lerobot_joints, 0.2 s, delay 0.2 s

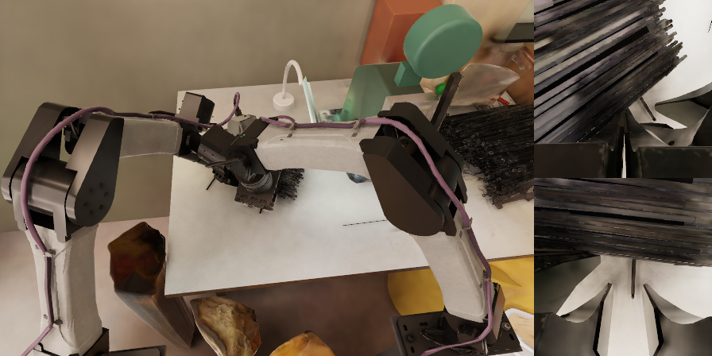R joints 51 128 97 -52 23 74, 306 11 17, 37 -16 -92, -42 -91 -1, 30. L joints -23 124 78 -17 49 13, 356 25 26, -2 -81 -58, -74 -38 55, 0. Camera -73 37 658, 57 -6 -82, -11 -99 0
{"right_j1.pos": 50.9, "right_j2.pos": 128.3, "right_j3.pos": 97.3, "right_j4.pos": -52.4, "right_j5.pos": 22.9, "right_j6.pos": 74.3, "right_grip.pos": 35, "left_j1.pos": -23.0, "left_j2.pos": 124.1, "left_j3.pos": 78.2, "left_j4.pos": -16.8, "left_j5.pos": 48.8, "left_j6.pos": 12.9, "left_grip.pos": 0}

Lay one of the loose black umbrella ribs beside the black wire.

{"right_j1.pos": 51.0, "right_j2.pos": 128.8, "right_j3.pos": 96.9, "right_j4.pos": -52.6, "right_j5.pos": 22.7, "right_j6.pos": 74.2, "right_grip.pos": 30, "left_j1.pos": -23.0, "left_j2.pos": 124.5, "left_j3.pos": 78.6, "left_j4.pos": -16.0, "left_j5.pos": 48.3, "left_j6.pos": 12.9, "left_grip.pos": 0}
